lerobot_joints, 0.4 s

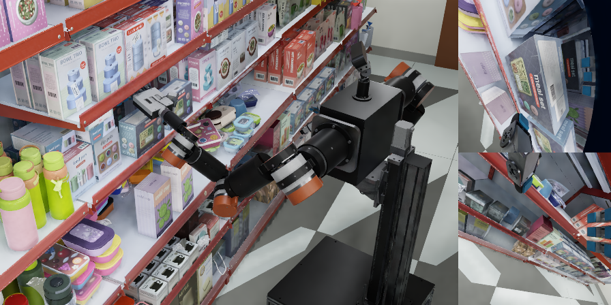R joints 115 -87 20 36 -64 -105 -14, 566 -492 -278, 69 14 -71, -15 99 5, 141, tips -102 -34 150, -163 -200 127, -135 -219 125, -105 -237 123. L joints -133 -83 -127 100 -50 -62 -136, 710 458 138, 31 -9 -95, 89 39 25, 138, tips -103 38 147, -153 199 131, -125 218 128, -92 229 129. Torso joints 492. Base. Head 30 30. Camera -811 1922 1256, 53 -67 -52, -79 -62 0
{"right_j1.pos": 114.6, "right_j2.pos": -86.8, "right_j3.pos": 20.3, "right_j4.pos": 35.6, "right_j5.pos": -63.9, "right_j6.pos": -105.1, "right_j7.pos": -13.5, "right_grip.pos": 100, "right_thumb_x.pos": -101.6, "right_thumb_y.pos": -33.7, "right_thumb_z.pos": 149.5, "right_index_x.pos": -163.5, "right_index_y.pos": -200.1, "right_index_z.pos": 127.1, "right_middle_x.pos": -134.7, "right_middle_y.pos": -218.9, "right_middle_z.pos": 124.9, "right_ring_x.pos": -105.2, "right_ring_y.pos": -236.7, "right_ring_z.pos": 122.7, "left_j1.pos": -132.6, "left_j2.pos": -83.0, "left_j3.pos": -126.5, "left_j4.pos": 100.5, "left_j5.pos": -49.9, "left_j6.pos": -61.5, "left_j7.pos": -136.3, "left_grip.pos": 95, "left_thumb_x.pos": -103.4, "left_thumb_y.pos": 38.1, "left_thumb_z.pos": 146.6, "left_index_x.pos": -152.9, "left_index_y.pos": 198.7, "left_index_z.pos": 130.9, "left_middle_x.pos": -124.7, "left_middle_y.pos": 218.0, "left_middle_z.pos": 128.5, "left_ring_x.pos": -91.7, "left_ring_y.pos": 229.4, "left_ring_z.pos": 129.4, "t1.pos": 492.4, "forward.pos": 0.0, "left.pos": 0.0, "turn_left.pos": 0.0, "pan.pos": 30.0, "tilt.pos": 30.0}

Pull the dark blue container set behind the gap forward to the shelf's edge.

{"right_j1.pos": 114.6, "right_j2.pos": -86.8, "right_j3.pos": 20.3, "right_j4.pos": 35.6, "right_j5.pos": -63.9, "right_j6.pos": -105.1, "right_j7.pos": -13.5, "right_grip.pos": 100, "right_thumb_x.pos": -101.6, "right_thumb_y.pos": -33.7, "right_thumb_z.pos": 149.5, "right_index_x.pos": -163.8, "right_index_y.pos": -200.4, "right_index_z.pos": 126.8, "right_middle_x.pos": -134.7, "right_middle_y.pos": -218.9, "right_middle_z.pos": 124.8, "right_ring_x.pos": -105.2, "right_ring_y.pos": -236.7, "right_ring_z.pos": 122.7, "left_j1.pos": -132.5, "left_j2.pos": -78.6, "left_j3.pos": -132.7, "left_j4.pos": 94.5, "left_j5.pos": -67.3, "left_j6.pos": -75.1, "left_j7.pos": -131.8, "left_grip.pos": 98, "left_thumb_x.pos": -103.3, "left_thumb_y.pos": 38.2, "left_thumb_z.pos": 146.6, "left_index_x.pos": -152.4, "left_index_y.pos": 197.9, "left_index_z.pos": 131.4, "left_middle_x.pos": -124.6, "left_middle_y.pos": 218.0, "left_middle_z.pos": 128.5, "left_ring_x.pos": -91.7, "left_ring_y.pos": 229.4, "left_ring_z.pos": 129.4, "t1.pos": 492.4, "forward.pos": 0.0, "left.pos": 0.0, "turn_left.pos": 0.0, "pan.pos": 29.9, "tilt.pos": 30.0}
